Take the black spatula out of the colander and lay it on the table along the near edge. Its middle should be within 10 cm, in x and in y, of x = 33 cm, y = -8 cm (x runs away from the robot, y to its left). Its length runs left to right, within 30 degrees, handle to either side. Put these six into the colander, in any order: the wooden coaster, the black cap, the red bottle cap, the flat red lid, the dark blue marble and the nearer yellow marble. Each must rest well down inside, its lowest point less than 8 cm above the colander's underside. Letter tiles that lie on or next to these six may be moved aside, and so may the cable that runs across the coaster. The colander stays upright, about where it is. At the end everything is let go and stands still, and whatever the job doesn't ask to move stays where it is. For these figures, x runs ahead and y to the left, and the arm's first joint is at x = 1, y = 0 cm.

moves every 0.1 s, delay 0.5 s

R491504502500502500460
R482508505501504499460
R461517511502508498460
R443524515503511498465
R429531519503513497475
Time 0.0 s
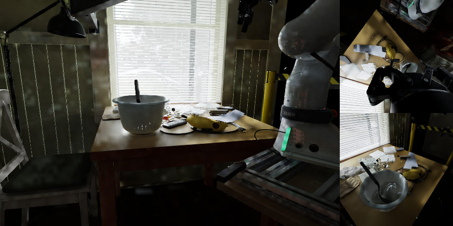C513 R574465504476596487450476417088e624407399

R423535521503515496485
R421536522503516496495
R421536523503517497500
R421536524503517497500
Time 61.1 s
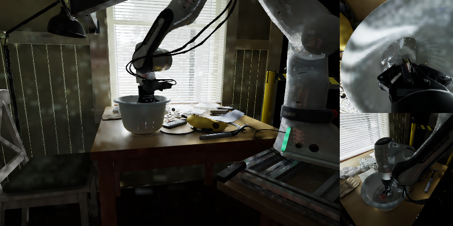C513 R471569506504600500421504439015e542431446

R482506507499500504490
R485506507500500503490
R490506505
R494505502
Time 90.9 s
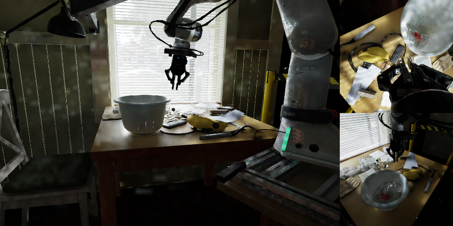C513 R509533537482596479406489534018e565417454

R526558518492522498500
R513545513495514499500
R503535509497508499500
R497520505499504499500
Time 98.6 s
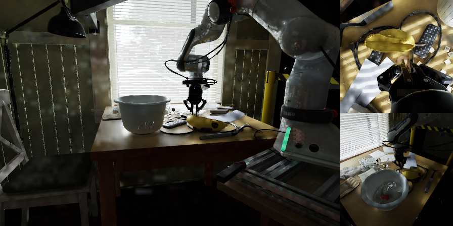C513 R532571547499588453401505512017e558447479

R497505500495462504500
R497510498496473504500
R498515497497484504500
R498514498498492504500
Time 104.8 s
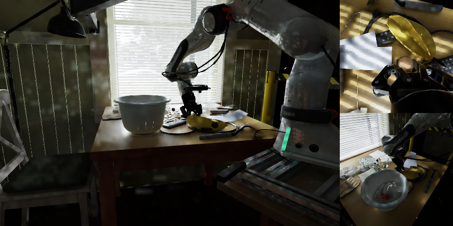C513 R534579545525586455414499449055e553456481

R505499491500514499490
R505499493500510499490
R505499494501506499490
R503493496501504498490
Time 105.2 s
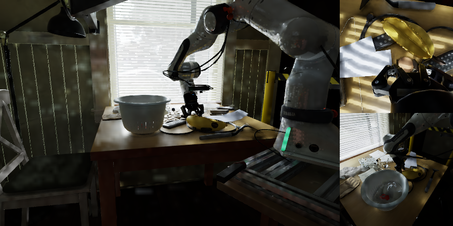C513 R534579544519586452408499460055e555455481

R502486496501503498490
R501482497
R502479496
R503484494
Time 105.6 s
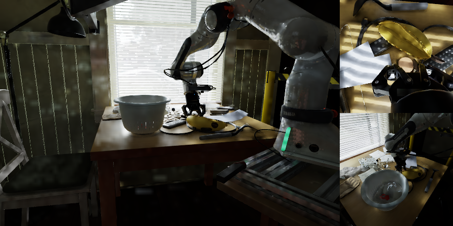C513 R535579543515586450405498469055e556453481

R505490493
R506495492499501497490
R506498491498500497490
R505499493499500497490
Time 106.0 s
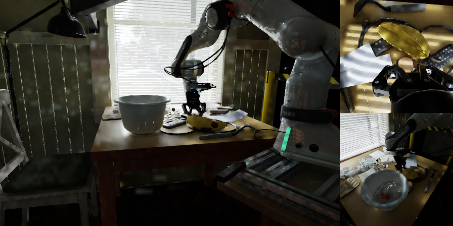C513 R534575544513586452404498470055e556451481

R504498496
R503498498
R502498500
R502498501
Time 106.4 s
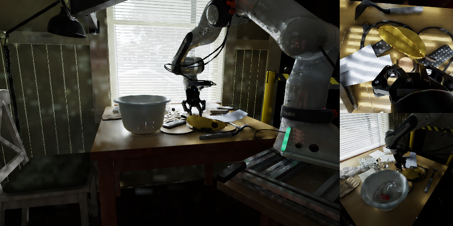C513 R534573543513586451404498471055e557449480

R501499501
hold
hold
hold
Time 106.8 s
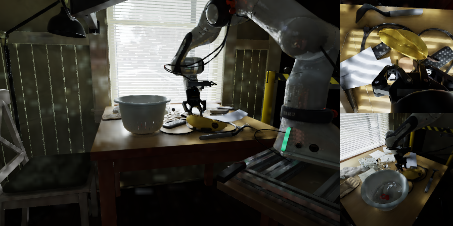C513 R535573541514586451404500471055e556449479

R497490505
R494479510
R488463515
R482451520
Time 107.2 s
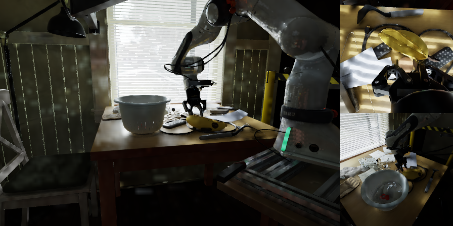C513 R535572542515586451404500471055e557448479

R473442511502498502490
R466438500504495503490
R459436486506493503490
R454435476507492503490
R449441466507492504490
R448447459507492504490
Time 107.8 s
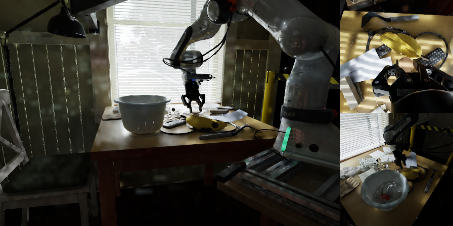C513 R532560544515586451404500471055e557444477

R445461454507492504490
R441473451507492505490
R437488450508492505490
R435498451508492505490
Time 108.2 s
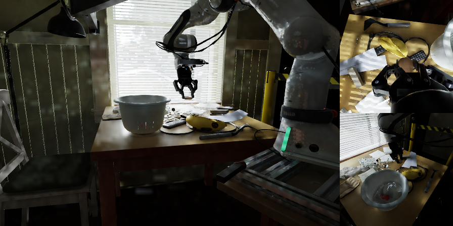C513 R518540541516589458407499464055e557435469

R434504452509492505490
R434505453509493505490
R437516457509492506490
R440527460509491506490
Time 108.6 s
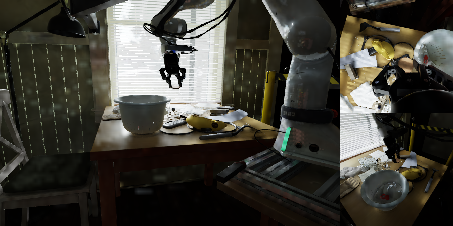C513 R499528526516592465410499456055e555426458

R458550474509491506490
R474571488509492506490
R488583501507494505490
R495588507505495504490
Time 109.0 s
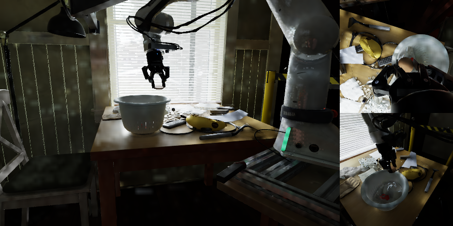C513 R479529510515595474415499448055e551424451

R496578509503496503490
R493567508502497503490
R490550506501498503490
R489539505500498504490
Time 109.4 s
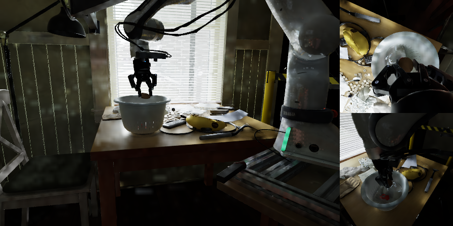C513 R469543502513598483419500441055e547427447

R488524505499498504490
R488514506499499504490
R487508506499499504490
R487506506499499504490
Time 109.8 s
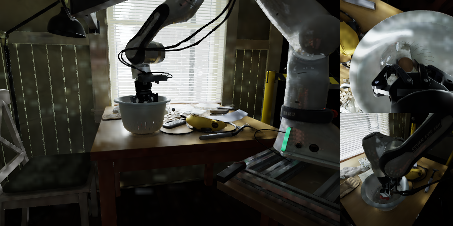C513 R471564503514598487420503440055e541433449

R487506506499499504490
R487507505499499504490
R489507505499499504490
R492507503
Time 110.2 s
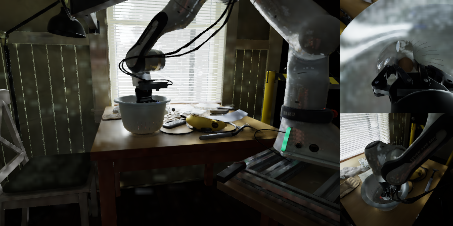C513 R471569502514598487421503439055e539436450

R495505502
R497502500
hold
hold
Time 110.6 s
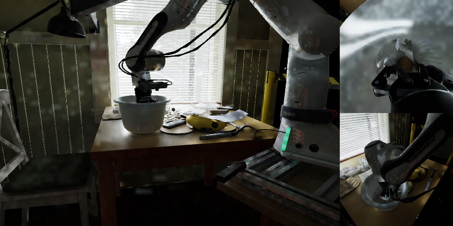C513 R469569503512598487421501439055e539437451

hold
R501499499
R502499499
R502499499
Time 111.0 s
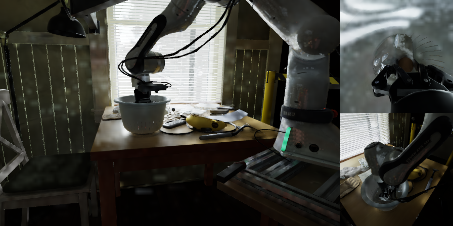C513 R468571504510599486421500438055e539438452

R502499499
R502499499
R502499499
R502499499
R502499499
R502499499
R502499499
R502499499
R502499499
R502499499500501499514
R502499499500501499510
R501498499500501499510
R501498499
R501498500
R501498500
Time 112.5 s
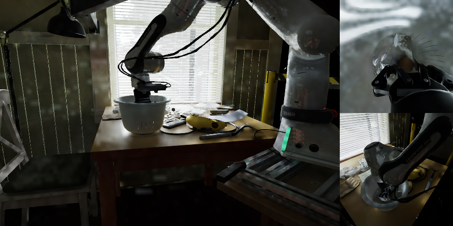C513 R467571504510599486421500438055e539438452

R502499500
hold
R501487500
R501475500
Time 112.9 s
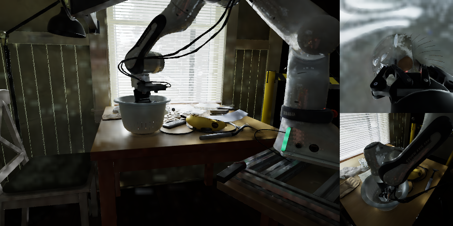C513 R467571504510599486421500438064e539438452

R500452500
R500433500
R501419500503497504500
R502413501507495507500
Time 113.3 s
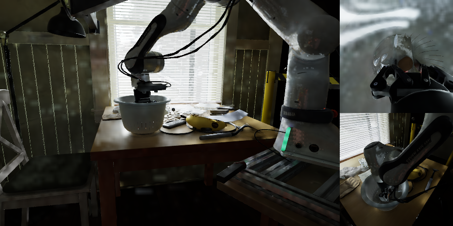C513 R468570504511598486421500439064e539437451

R510420516510492510474
R518428528511490512474
R525455552512490513477
R529478570512490513487
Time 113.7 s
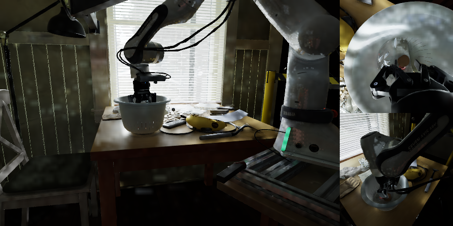C513 R466554504509599486420499439064e544430448

R531497581512490512500
R528506586512490511500
R523508585511490512500
R519507585511490512500
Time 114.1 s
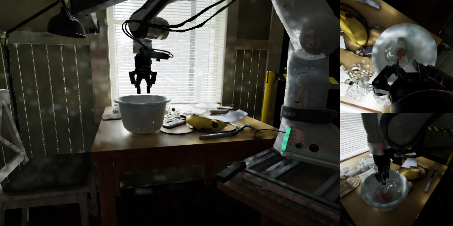C513 R468530510498600495424495435042e554419445

R517511586512490513500
R515515587512490513500
R512522588512490513500
R511527590512490512500
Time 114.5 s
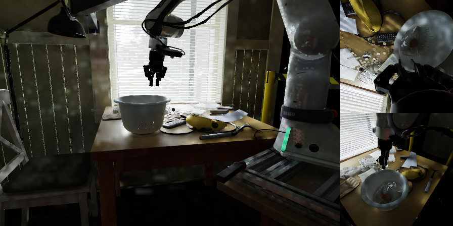C513 R480527534487599505430494429039e561417448

R510534590512490512500
R510539590512490513500
R510544590512490513500
R511546590513491513500
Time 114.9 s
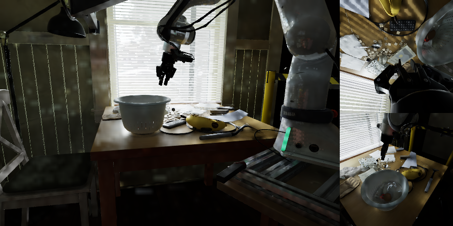C513 R490529557474596513436493424039e564420457

R512546591513492514500
R512546592513492514500
R512544591513493514500
R513543591513493514500
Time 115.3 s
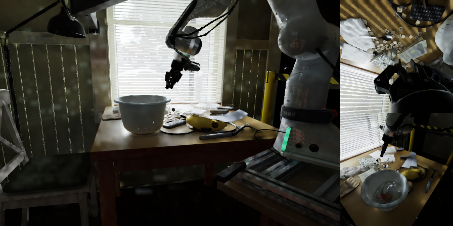C513 R497538578463591519443494418039e567429470

R509542579512494513500
R507541568510495512500
R502537550508497510500
R499532537506499507500
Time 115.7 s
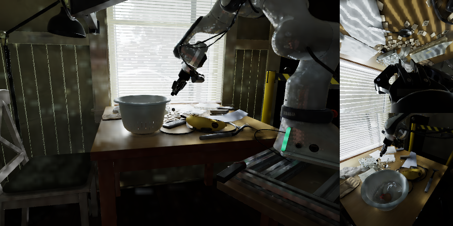C513 R505550599452584524450496413039e572445485

R497521526505500505500
R497510520505500504500
R499503517504500503500
R500500515504500503500
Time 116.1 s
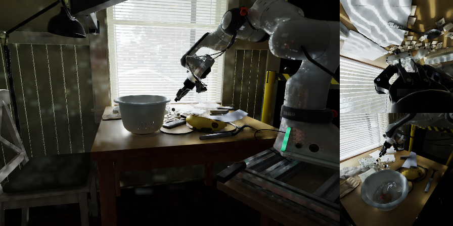C513 R509562615444578526456498410039e576464494

R502501513504500503500
R503503512503500502500
R504503511503500502500
R504501510503500502500
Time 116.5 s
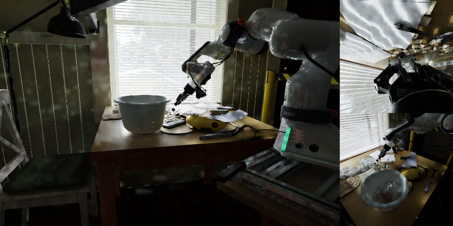C513 R508567618442577527455498410039e576473496

R502498508
R500496505
R498496502
R498497499
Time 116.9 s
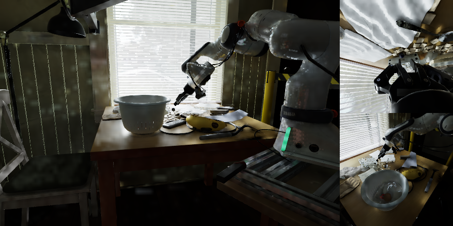C513 R508568619441576528456499410039e576476496

R498499498
R500500498
R500501498
R500501498
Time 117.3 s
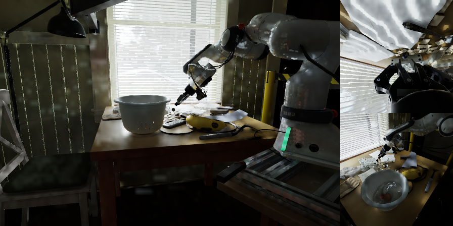C513 R509568622440574530456500410039e577478497

R500501498
R501501498
R501501498
R502501498
R502501498
R502501498
R502500499
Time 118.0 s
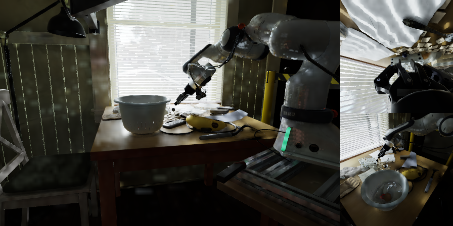C513 R508567622439574530456500410039e577478497

hold
hold
hold
hold
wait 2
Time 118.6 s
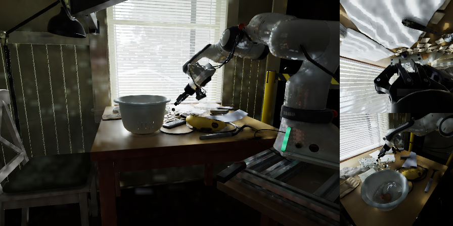C513 R508568621440574530456500410039e577478497

hold
hold
hold
hold
hold
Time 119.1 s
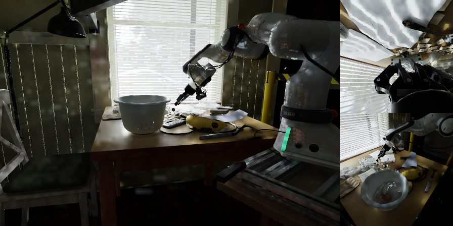C513 R509568621440574530456500410039e577478497

hold
R497507502
R494514503
R491518504
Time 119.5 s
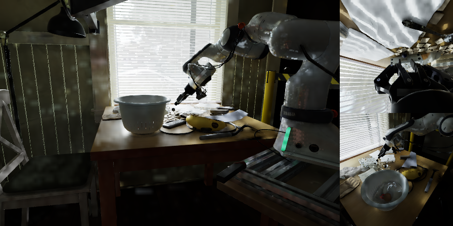C513 R509567621440574530456500410039e577478497

R489522507
R489521510
R489520512
R489519512
R490518512
R494514511
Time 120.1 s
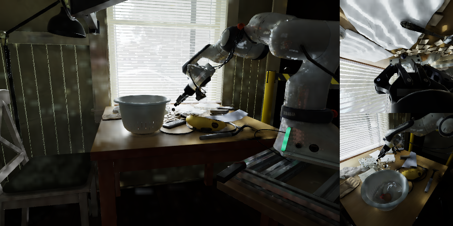C513 R507570620440575529457500410039e576480496

R498511509
R502508508
R504505506
R505503505
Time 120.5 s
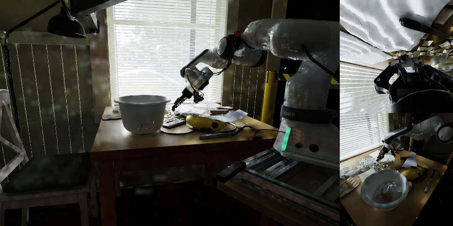C513 R504574622440575528457500410039e574489495

R505503504
R505501506
R504497508
R505496507502501501462
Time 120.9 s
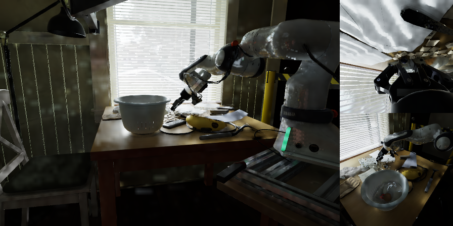C513 R502576623440574529457501410039e572499494

R505496507502501501462
R506496506502501501464e502500501
R507497507502501500474e503499501
R507497507502501500476
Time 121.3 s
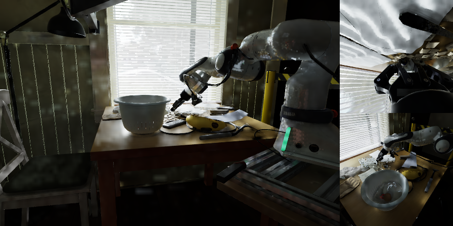C513 R502578622440575528457499410039e572502493

R507497507503500499476
R507497507503500499476
R507497507
R507497507e503498502
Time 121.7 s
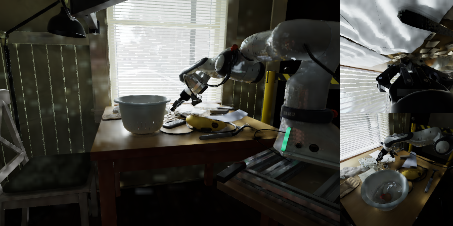C513 R502578622439574528456498410024e572503492

R507497507e503498502
R507497507
R507497507
R507497507
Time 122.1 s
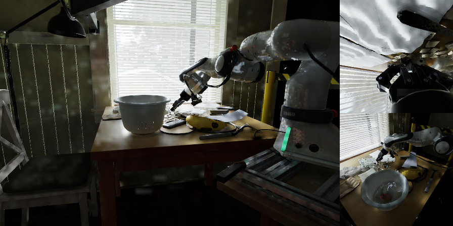C513 R502578622440575528456498410024e572503492

R507497507
R507497507
R515487503
R523477500
R524462486502501498490e522385517
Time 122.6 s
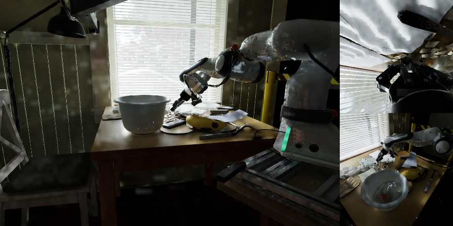C513 R502578622439574528456498410024e572503493

R524460481e522386514
R520446460498500496490e523369504
R505450430494500493490
R493461404490500491490
R486472384488501488490
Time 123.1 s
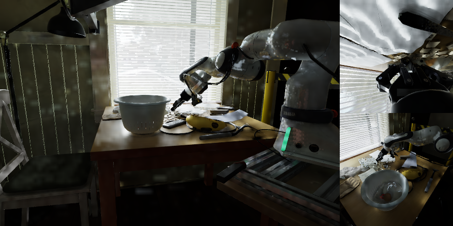C513 R504577623440574531454500411024e573495494

R485476373487503486490
R490476369487505485490
R500475373488506484490
R511474381489507484490
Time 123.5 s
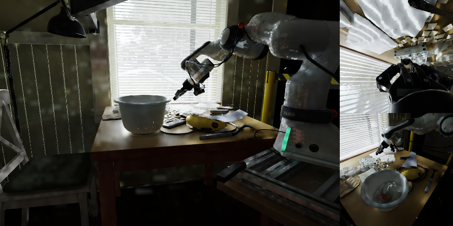C513 R504554624440572535452504412024e575471494

R514463397493508486490
R509452410497508488490
R503447415498508490490
R498454414499508491490
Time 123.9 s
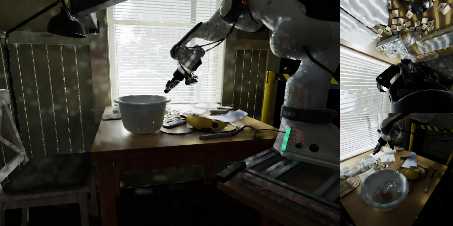C513 R488544596446580527452498412024e570446484

R495461412498507492490
R494471411498507493490
R493478412497506493490
R493481413497506493490
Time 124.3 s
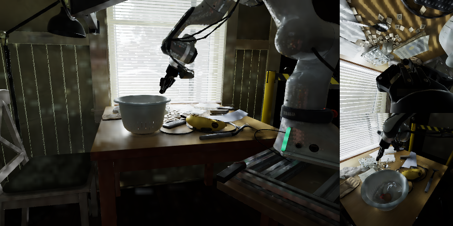C513 R483538567459589521447496415024e564428467

R492483415497506494490
R491489417497506494490
R490495419496507494490
R495520441495507493490
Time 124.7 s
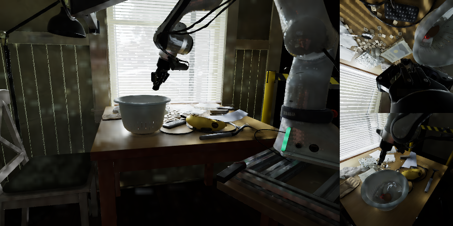C513 R475533541469593520443498418024e562418452

R500542462495506493490
R505560487497505495490
R505572502498505496490
R500567509500503499490
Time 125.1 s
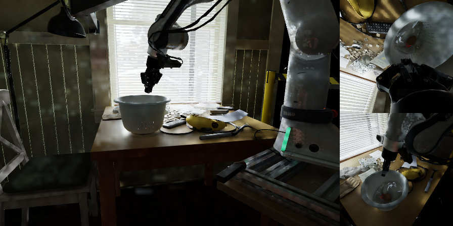C513 R468534514478596517438500421024e561414442

R493558510500502502490
R488540510501502504490
R486526509501501505490
R486509509501501506490
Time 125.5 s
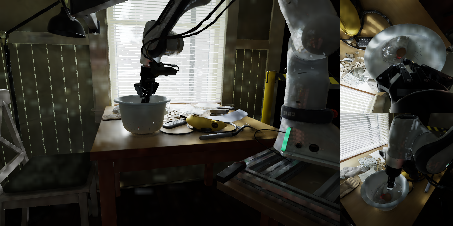C513 R470551502489599512435501424024e554418441

R486497508500501506490
R488493507500501505490
R489493507500501505490
R490493506500501505490
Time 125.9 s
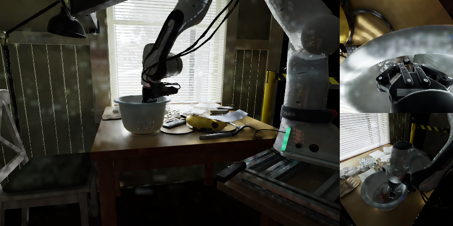C513 R472570503492599512434504425024e545426444

R491493506500501505490
R492493505500500504490
R495494504
R497496502
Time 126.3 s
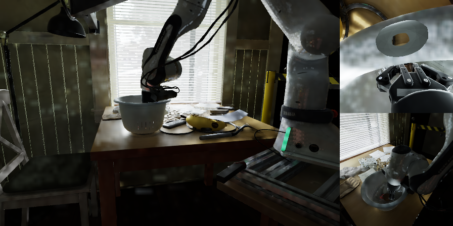C513 R470571503491599512433503425024e544428446

R499497500
R500498499
R501498499
R501498499
